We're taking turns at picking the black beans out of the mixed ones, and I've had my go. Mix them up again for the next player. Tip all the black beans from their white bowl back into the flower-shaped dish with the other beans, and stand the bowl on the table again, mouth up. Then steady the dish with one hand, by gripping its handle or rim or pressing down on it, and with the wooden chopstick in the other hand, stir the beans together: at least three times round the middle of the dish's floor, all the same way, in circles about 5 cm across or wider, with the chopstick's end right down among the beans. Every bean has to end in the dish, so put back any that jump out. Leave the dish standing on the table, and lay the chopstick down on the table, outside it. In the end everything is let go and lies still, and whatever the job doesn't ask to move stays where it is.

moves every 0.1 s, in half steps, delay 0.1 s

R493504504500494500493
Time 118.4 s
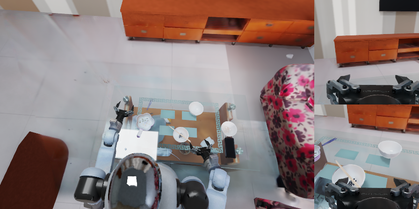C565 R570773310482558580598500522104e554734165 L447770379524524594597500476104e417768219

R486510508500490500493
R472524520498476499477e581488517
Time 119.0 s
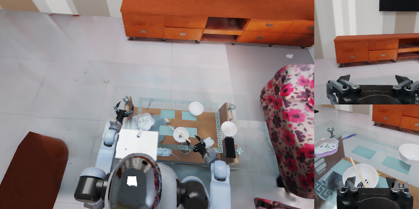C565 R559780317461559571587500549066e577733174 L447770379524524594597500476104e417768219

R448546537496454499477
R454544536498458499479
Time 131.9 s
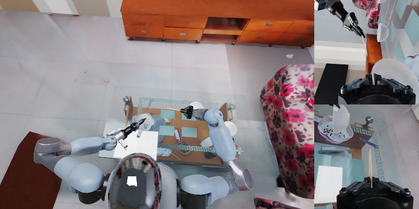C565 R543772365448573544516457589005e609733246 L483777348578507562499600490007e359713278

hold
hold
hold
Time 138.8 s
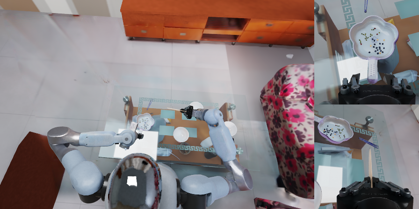C565 R543772365448573544515457589005e609733246 L468796325511594532594500467060e371716294

R472502495511486487496 L504534505
R459504493515478479496 L502546508498502501500
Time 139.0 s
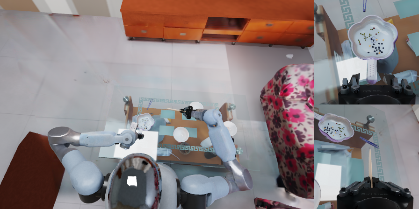C565 R542773365449573545511454588005e609733247 L469798325512594533594500466060e371717294

R443502491520474476496 L502546506498502501491e508502508
R437500491522472473496 L500540508500500500491e509500510
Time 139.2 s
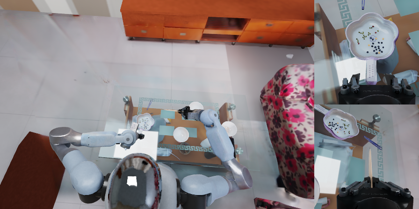C565 R539774364451575545503450586005e609733248 L470801326512594532594500465060e371718294

R432500486522470473496 L499524511501500502491
R432500486522472473496 L498516509501500502495
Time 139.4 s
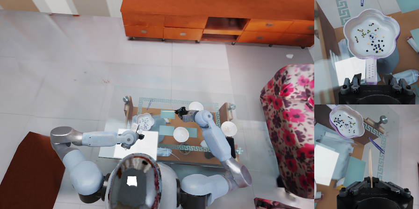C565 R532775363456576547486442580005e608733250 L470806326512594532594499465052e372718295

R429502484519472472496 L500508506
R424500482519470472496 L499504502
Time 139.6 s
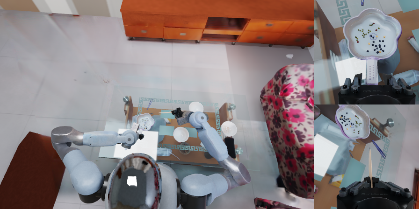C565 R526775362460577549472439574005e607734253 L470807327512594532594500465049e373718295

R424500482522470473496 L500502500500500500460
R423502478522470473496 L500502500500500500460
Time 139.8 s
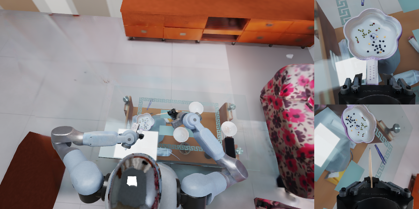C565 R521775361462578550461438568005e606735256 L470807327512594532594500465049e373718295

R422504474520472474496 L498502501500500500464
R420504474520472474496 L498502501500500500473e502490508
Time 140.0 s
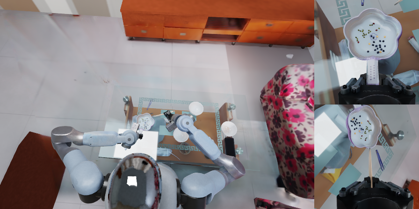C565 R512776359466578553445438556005e603737260 L470807327512594532594500465028e373718295

R424508473520472474496 L498502501500500500473e503488510
R428512472518474476496 L498500501500500500473
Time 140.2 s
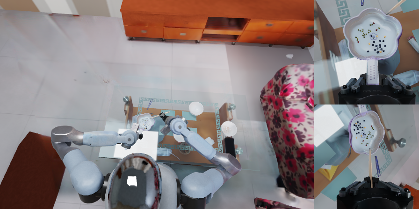C565 R505777357469577556434440545005e600738264 L470807327512594532593500464028e373717296

R446520478512480482496
R462526484507486490496
